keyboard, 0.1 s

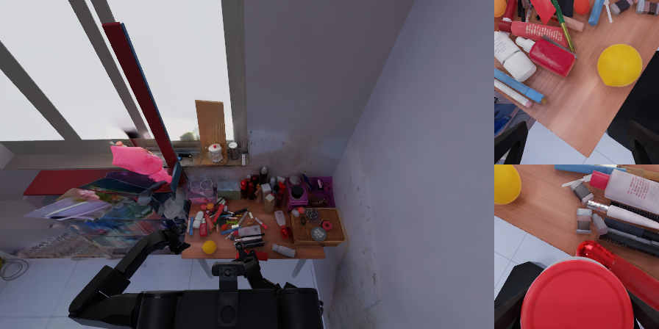R -47 1125 333, -25 83 50, 89 -1 45, 72. L -348 1108 429, 47 82 33, 57 0 -82, 85. Camera 1241, -2 77 64, 100 2 0

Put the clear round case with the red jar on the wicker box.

R> d26 r4 w3 e5 l1 x11 L> z2
